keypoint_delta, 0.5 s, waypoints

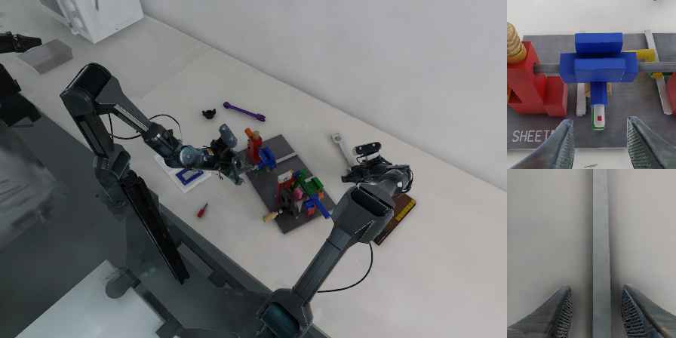R 332 891 636, -22 74 63, 95 1 32, 36. L -28 793 593, 70 61 37, 49 -2 -87, 39. Camera 907, 0 81 58, 100 0 0

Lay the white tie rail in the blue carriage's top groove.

R501500503505499505497499500 L500500500502500496498500504
